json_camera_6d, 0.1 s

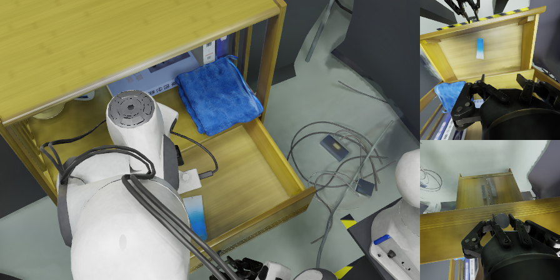R 31 310 1135, -44 -18 88, -87 35 -36, 42. L -131 79 990, -5 37 93, -95 28 -16, 87. Camera 1197, 0 -50 -87
{"right": {"position": [0.031, 0.310, 1.135], "rotation": [0.242, 0.919, 0.312, -0.866, 0.349, -0.357], "gripper": 0.042}, "left": {"position": [-0.131, 0.079, 0.990], "rotation": [0.320, 0.887, -0.334, -0.946, 0.283, -0.158], "gripper": 0.087}}

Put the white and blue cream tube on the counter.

{"right": {"position": [0.029, 0.304, 1.134], "rotation": [0.236, 0.917, 0.320, -0.867, 0.348, -0.358], "gripper": 0.002}, "left": {"position": [-0.121, 0.080, 1.001], "rotation": [0.316, 0.879, -0.358, -0.949, 0.283, -0.143], "gripper": 0.087}}
